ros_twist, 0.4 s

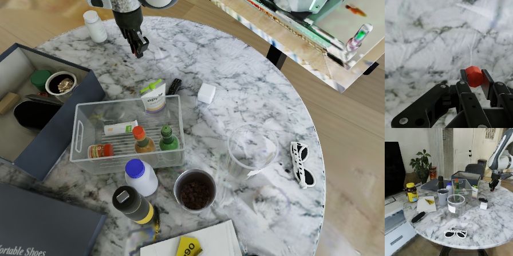R 500 -197 52, 2 0 -100, 4 100 0, 24. Camera 743 343 630, -30 -34 -89, -75 66 0

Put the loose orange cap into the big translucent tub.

twist: {linear: {x: 0.015, y: 0.271, z: 0.092}, angular: {x: 0.00, y: 0.00, z: 0.21}}
gripper: {position: 0.000}
